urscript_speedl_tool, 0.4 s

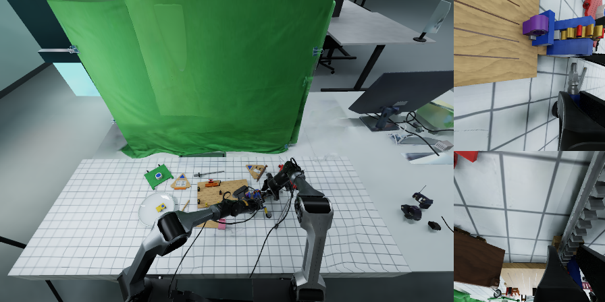R 184 868 463, -42 91 -3, 12 2 -99, 28. L 144 853 385, 64 69 33, 71 -70 9, 15. Camera 899, -1 76 65, 100 1 0

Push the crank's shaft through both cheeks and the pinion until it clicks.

speedl(in_tool([0.000, 0.000, 0.000, 0.00, 0.00, 0.00]), a=5) # right
rq_move(184) # right
speedl(in_tool([-0.001, -0.002, 0.001, 0.00, 0.00, 0.00]), a=5) # left
rq_move(255) # left
